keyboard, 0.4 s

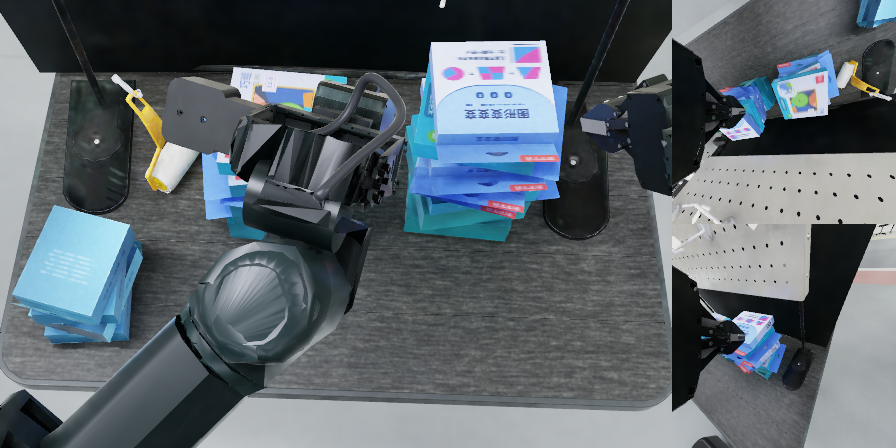R 234 624 392, -30 75 58, 24 65 -72, 0. L 36 626 387, 28 76 59, 21 -65 73, 0. Camera 907, 0 91 42, 100 0 0

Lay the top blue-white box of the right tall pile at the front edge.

R> d1 f26 w42 k1 e1 L> d23 f27 w44
